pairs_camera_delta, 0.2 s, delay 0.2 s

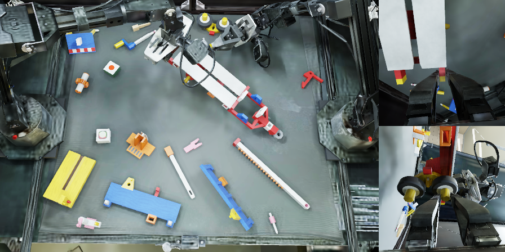R 72 -231 1032, -78 54 -31, 25 -19 -95, 14. L -62 -194 992, -3 36 93, -59 75 -31, 10. Camera 993, 0 -35 -93

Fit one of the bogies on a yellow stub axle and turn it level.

R: position x=-8 y=-4 z=+0 rotation rx=-10.2 ry=+12.2 rz=-5.1 grip=-14 | L: position x=+0 y=+0 z=+0 rotation rx=-0.1 ry=+0.0 rz=+0.0 grip=-10
